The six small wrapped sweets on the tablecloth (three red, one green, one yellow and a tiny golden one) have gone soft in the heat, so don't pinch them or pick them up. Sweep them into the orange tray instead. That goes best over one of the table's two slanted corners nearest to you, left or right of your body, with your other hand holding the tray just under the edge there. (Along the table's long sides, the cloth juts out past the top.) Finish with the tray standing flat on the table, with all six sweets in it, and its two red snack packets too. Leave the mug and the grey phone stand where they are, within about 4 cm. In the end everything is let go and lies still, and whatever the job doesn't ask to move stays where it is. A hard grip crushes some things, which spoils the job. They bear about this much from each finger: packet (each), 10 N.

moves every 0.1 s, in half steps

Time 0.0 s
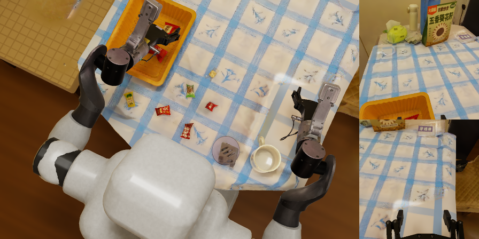C580 R597811325526559576595499468071e561802205 L494807375548557567582499443071e419802274

L490506503497500499473
L481510507495498498473
L460524515489496496483
L449532518485496496500
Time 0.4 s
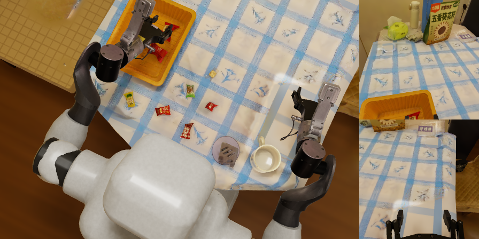C580 R597811325526559576595499468071e561802205 L489810377549559565583493444044e417802275

L435536522485494496500e460484508
L437536522485494496500e456480510
L432538524484494499500
L437536522483494497500
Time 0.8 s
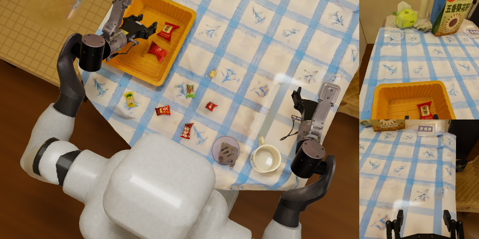C580 R597811325526559576595499468071e561802205 L478817381549564559584484448044e410798277

L435536522484494494500
L437536522484494494500e456474515
L435534522485494496500e453470518
L439532521487494500500
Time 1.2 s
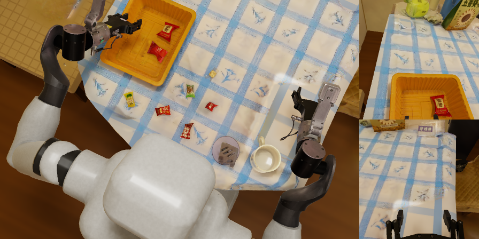C580 R597811325526559576595499468071e561802205 L466823385550568554585475453044e404794279

L460524513490496498500
L469518510492498497500e471476514
L472514511492498497500e466472517
L467518509492496502500
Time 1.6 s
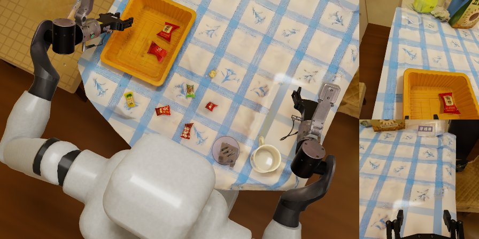C580 R597811325526559576595499468071e561802205 L460826387551570550585470457044e399790282

L477516507494498501500
L483512506e476478510
L487506506497498499500e471474509
L483512502
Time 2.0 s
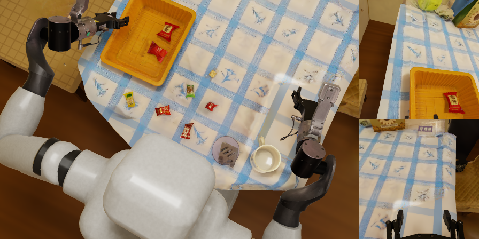C580 R597811325526559576595499468071e561802205 L457828389550571549585468458044e395787284

L485512501496500500500
L486510502
L487508504496498500500e480478510
L493506503e482480509
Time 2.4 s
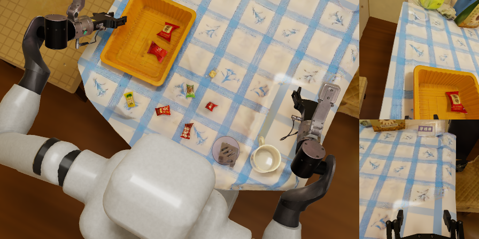C580 R597811325526559576595499468071e561802205 L455829389551572548585466460044e393784285

L493506499
L498506496
hold
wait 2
L504516498
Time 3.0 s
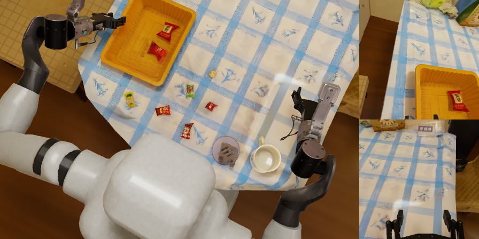C580 R597811325526559576595499468071e561802205 L455830389550572548585467460044e392783285

L507528497
L512544492
L516552492499502498500e501500502
L512536492e497496504
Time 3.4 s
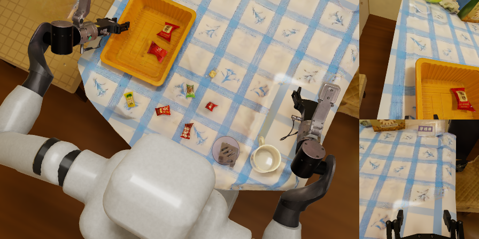C580 R597811325526559576595499468071e561802205 L457839388551572547585467460044e392784285

L505520496
L506516499
L506512499500500500460
L504504500500500500460
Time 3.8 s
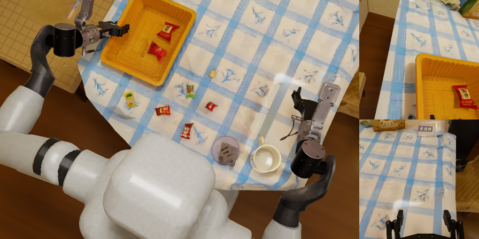C580 R597811325526559576595499468071e561802205 L457841387550572547585467459022e392784285

L501498502500500500469
L501498502500500500489
hold
hold
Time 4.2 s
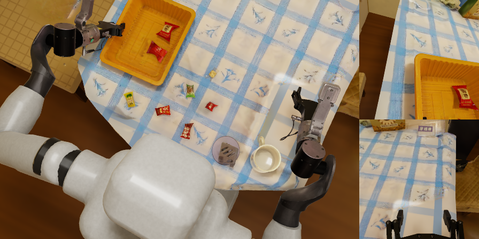C580 R597811325526559576595499468071e561802205 L457841388550572547585467459004e392784285

hold
L501488502
L500476500
L503454501
L501442502
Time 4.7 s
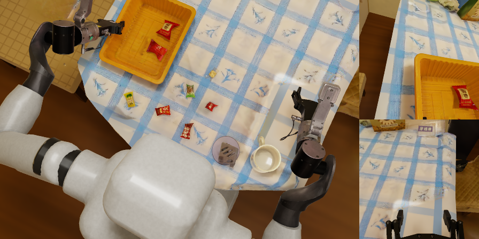C580 R597811325526559576595499468071e561802205 L458836387550573547585467460004e392784285

L501462502
L501486502e490490503
Le492490502
hold
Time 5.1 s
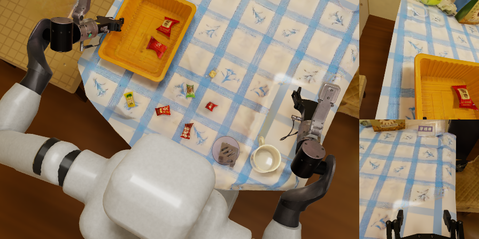C580 R597811325526559576595499468071e561802205 L458832388550572547585467460004e391782286

hold
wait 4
L495500489500502500497
L491500478
L483500460500504500497
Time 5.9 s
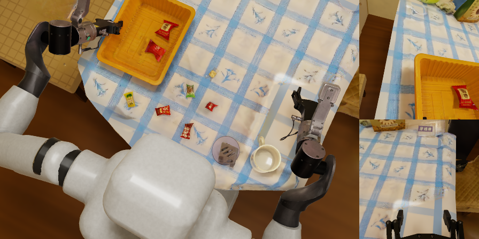C580 R597811325526559576595499468071e561801205 L457832384551572547585467458004e389781283

L478500446499508498497e462466458
L472502438500508500497e459460453
Re517494494 L470504434501508502497
Re521492492 L471504432499508503497
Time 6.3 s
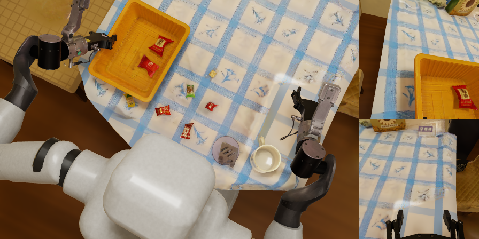C580 R597811325526559576595499468071e562801205 L452832372554572544582467453004e382774274

L470504432498506501497
R491502500498498501460 L470502434498506501497
R482504500495496503460 L471506432498506501497
R471504501493494503460 L472504433500508500497
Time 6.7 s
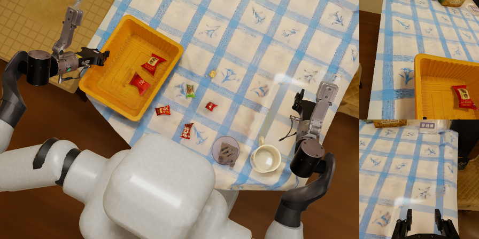C580 R595812325524562575595499470035e563801205 L447832359556572541579467448004e378767262

R465500501495494503465 L471504432498508501497
R460502499492494502477e518496505 L470502434498506501497
R455504499490492503490e535490503 L470502434500506500497
R453506500490490503500 L470504434498506501497
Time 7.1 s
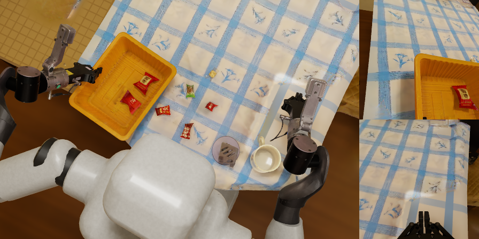C580 R587813325519567572597500475001e567800207 L442832346559572538576467444004e377760251

R450508498487490502500 L471504432498506501497
R445512496486490502500e562476512 L472502433498506501497e510470442
R443512497485490501505 L470502432497506499497e513474440
R438516496485488501505 L471500436499504498497
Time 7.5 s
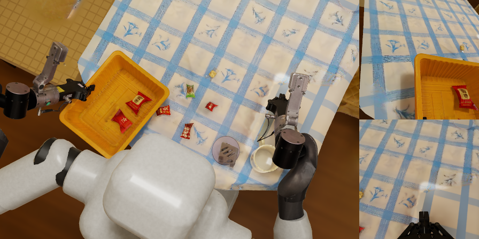C580 R575815325512574566598501481001e575797210 L437832333561572534573467440004e378754240

R431518495486488502500 L470502437498504501497
R433522495484490503500 L471502436498506501497
R430522494484488503500e520492537 L472502438500506500497e532490442
R458514496489492501500e528486526 L480502459e536514450
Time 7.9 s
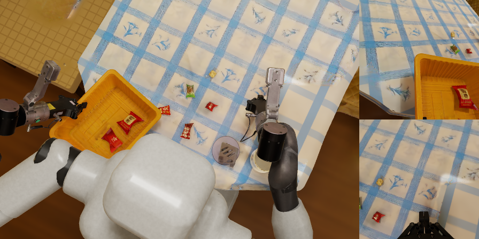C580 R560818325505580560599502489001e577797217 L431833320562572530570467436004e382748230

R460516495489494501500 L484498468500500500497
R446524490484492503500 L482496458500504500497
R449520491487492504500e517490530 L483502460e531504463
R454520493487494502500e553468537 L480504459498504501497e539514457
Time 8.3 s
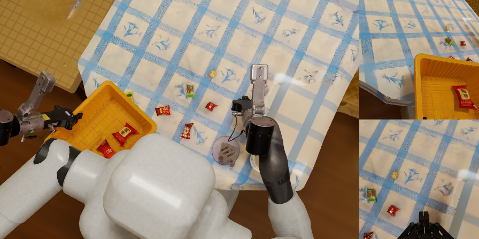C580 R550821324499584554600505494001e579796223 L429833312563572528567467434004e387748223

R451526490486492498500 L479498457502504499497
R463522491488492499500 L479500466
R466522490486492498500e552450553 L477502458498502501497e535504467
R449528487483492502500e548444568 L476502450500504500497e543508461
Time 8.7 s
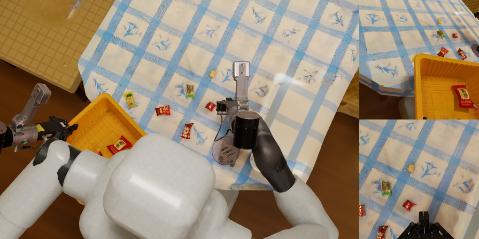C580 R538825324494588547600507500001e588788233 L425832303564572525564467431004e393747217

R471520492488494497500 L480502468
R469522491488494497500 L480504463500502500497
R452530488483494502500e502476555 L475504448498506501497
R465524488487496500500e508470545 L478506459e524496480
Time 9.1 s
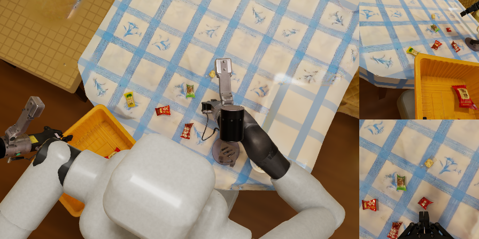C580 R528828324490591541599509505001e590783244 L422833295565572523562467429004e397746213

R473522491488496497500 L478520468e520512486
R458530487482494500500 L475532472
R449534487481492502500e483486548 L478550473
R455532489485492501500e488478548 L485560483
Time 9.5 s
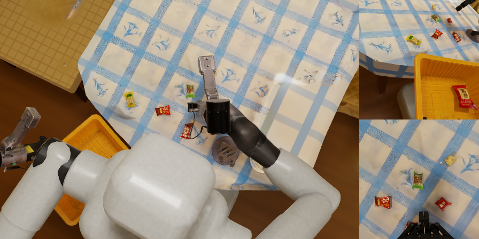C580 R517833323485593533599512511001e587780253 L417840290565572523562467429004e399748212

R463528489486494498500 L493566495
R465528488484494499500 L497570499
R472528487485496501500e487478537 L501570502
R476526487485496501500e494470538 L501570502e484538528
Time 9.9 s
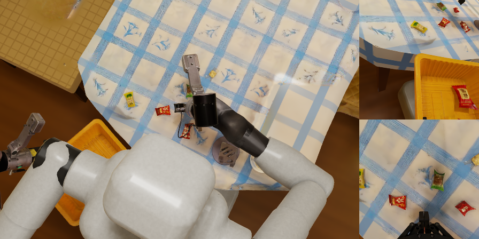C580 R507837323481595524598515515001e583778261 L416854289565572524563467429004e398756215

R488524493488496497500 L502570504e483536530
R488522493490498498500 L502568499
R498518487490500498500e502474523 L503542501
R500516487490500498500e506466526 L510528511
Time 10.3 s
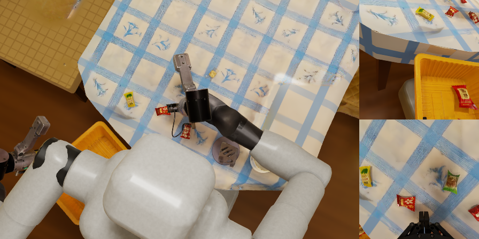C580 R502839322479596520597517518001e580775266 L417864289565572524562467429004e396762220

R506516495493500495500 L518530518
R507514492494502496500 L516522515e491514518
R508512489492502497500 L516510515e489506514
R508512489492502497500e506476513 L518504514
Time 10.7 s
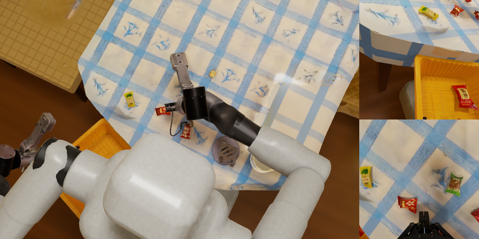C580 R500840322479596518597517519001e580772269 L420868292565572524563467429004e395764222

R509512491495502498500e508472516 L520502515
R517510494496504495500 L518502518
R516510492494504496500 L514502515
R515510490494504496500 L511500508
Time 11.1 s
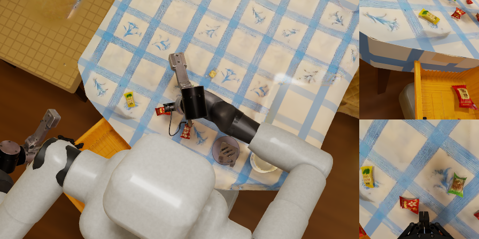C580 R499841322479596517597517519001e580769271 L423868295565572524563467429004e396765223

R514510491494504496500 L511502508
R514510491494504496500e505486506 L511502510
R514512491494502496500e505484506 L512502512
R514510493496502497500 L509500509
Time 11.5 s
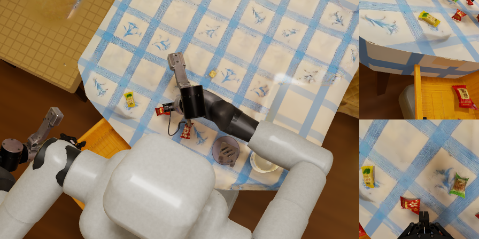C580 R498841322479596517596518520001e579767272 L425868296565572524563467429004e396766223

R516508492495504498500 L505500506
R517508490494504496500 L504502503
R517508490494504496500
R516508492496504495500
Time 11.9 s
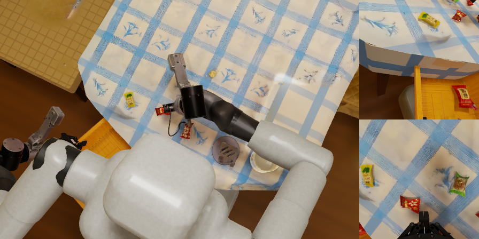C580 R499842322480597516597517519001e579767272 L425868297565572524562467429004e396766223

R513506496
R507504497
R505502497
hold
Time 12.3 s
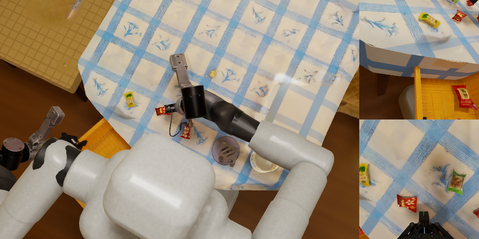C580 R500842321481597515597517518001e580767272 L425868297565572524562467429004e396767224

hold
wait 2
R499506503
R497512504
R495514504501498502500
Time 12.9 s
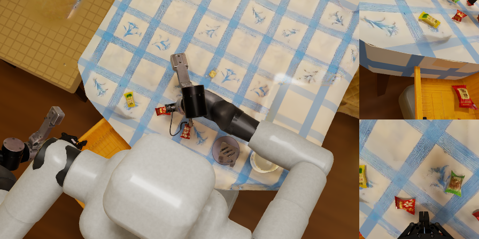C580 R501844322481597515597516518001e579767272 L425868297565572524563467429004e396767224

R495514503
R496516502500496500500
R496514502
R497514499
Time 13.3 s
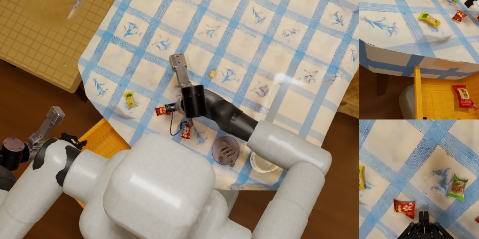C580 R500846323480597515597516520001e579768272 L425868297565572524563467429004e396767224

R497514499
R496516497
R497512499
R497512499
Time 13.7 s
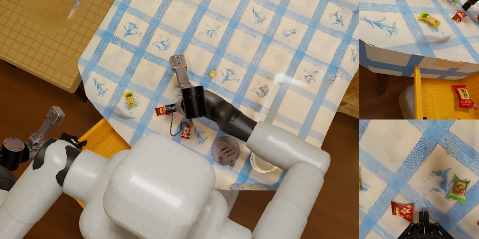C580 R500849323481597515597516520001e578769272 L425868297565572524563467429004e396767224

R497514499
R496514497
R496512497
R496512497
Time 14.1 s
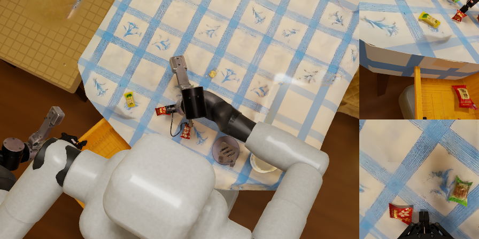C580 R500851323481597515597516520001e578770272 L425868297565572524563467429004e396767224

R497514499
R497514499
R497514499
R500500500
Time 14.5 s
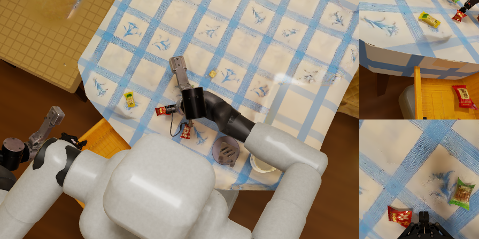C580 R500853323480597515597517520000e577771272 L425868297565572524563467429004e396767224

R500500500
R500500500500500500505
R500502500500500500505
R500502500500500500505
R494498496500500500505
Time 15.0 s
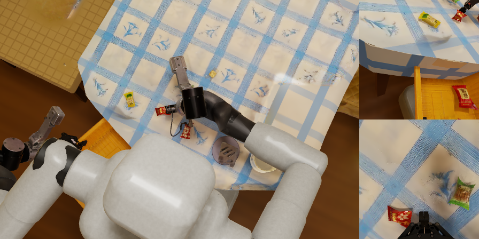C580 R500853323480597515597516520000e577771272 L425868297565572524563467429004e396767224

R490496494500500500505
R475498490501498502500
R463498491500498504500
R451500490502490504500
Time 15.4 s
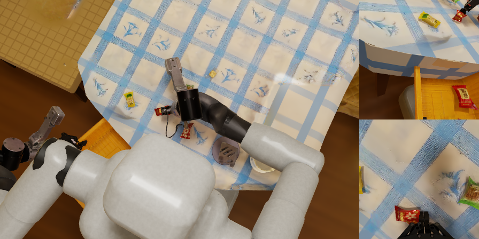C580 R495852322479597515596518521001e575771272 L425868297565572524563467429004e396767224

R447500492504484503500
R452500492505474502500
R457500494507470501500
R462500496508468498500e478504509
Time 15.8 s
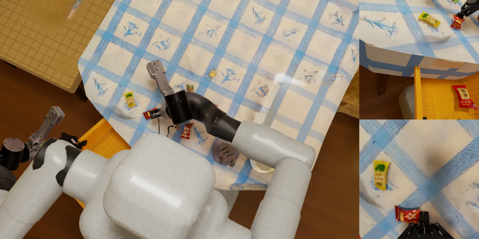C580 R486852321476596516590517539001e570771275 L425868297565572524563467429004e396767224

R463500493508468498500e477506507
R461500488507468501500
R462500485509468500500
R458498478507478501500
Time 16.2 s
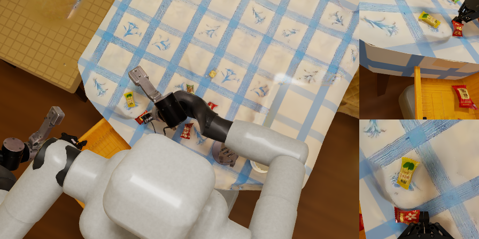C580 R479852319473595516580513558001e566772277 L425868297565572524563467429004e396767224

R451498468504486505500
R445498460502492508500
R442500454499496507500
R442498454501498506500e473542477
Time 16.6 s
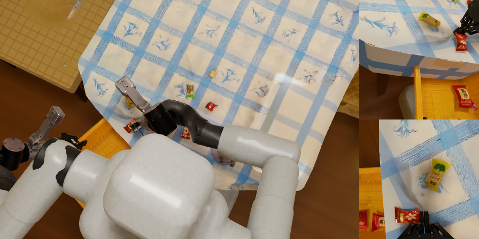C580 R469852312469593517577515562001e562774276 L425868297565572524563467429004e396767224

R442498453501498506500e472546474
R441498451500500509500
R441498455502500508500
R453494463
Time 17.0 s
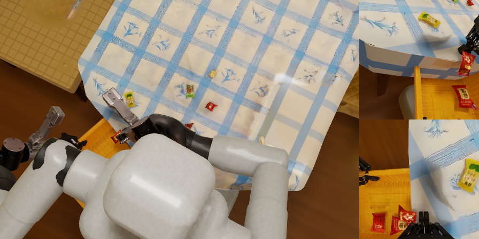C580 R459852304465592518577517562001e558781272 L425868297565572524563467429004e396767224

R461490470e477526480
R480468485503498510500e507522477
R493446495507498519500
R517458503502506508500
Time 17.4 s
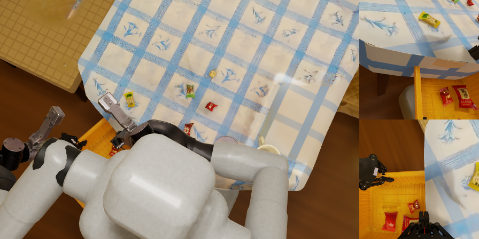C580 R457846302459589520575520563001e559784269 L425868297565572524563467429004e396767224

R530474503494512496500
R543482501489516492500
R554484501489520492500
R561492502489524492500e528504484
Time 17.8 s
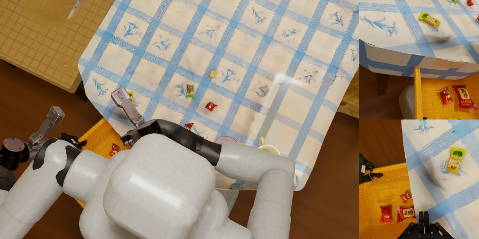C580 R467843302468593518584520551001e563784267 L425868297565572524563467429004e396767224

R563496501489524492500
R562500499490524494500
R561500502492524497500
R562500499490524498500e550472502
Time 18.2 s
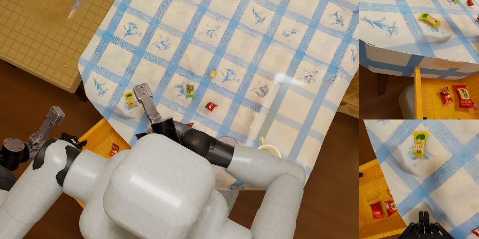C580 R480843301474595516592519533001e570784264 L425868297565572524563467429004e396767224

R564500500490526498500e552460511
R568498507495524494500
R568500503493522495500
R563500501491524495500e543470497
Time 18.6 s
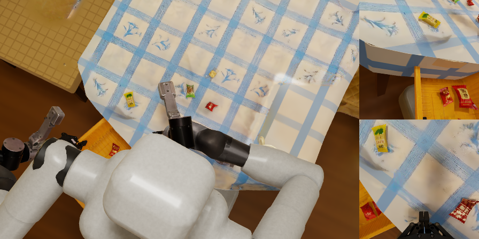C580 R493843301480597513597518514001e579779263 L425868297565572524563467429004e396767224

R566500504491526495500e543462501
R567498505494522496500
R562500504495522498500
R537498502497514499500
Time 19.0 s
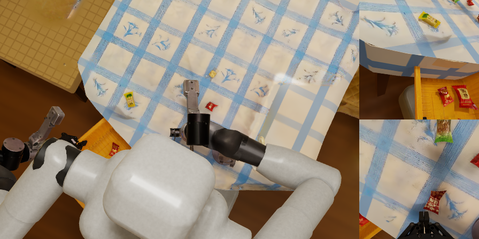C580 R506844302485598511599516498001e587773261 L425868297565572524563467429004e396767224

R530498501498512501500e527468500
R530498499499512503500e530464501
R538498506500510500500
R525500501498508501500
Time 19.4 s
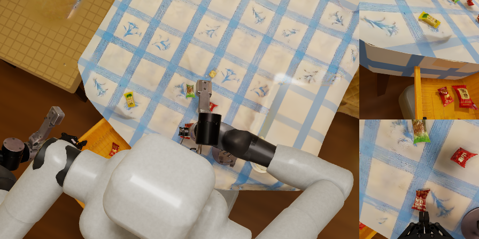C580 R512844301485598511598516489001e592769260 L425868297565572524563467429004e396767224

R514500502498506501500
R509498500500506500500
R512498501501506502500e512480501
R513498500e515478499
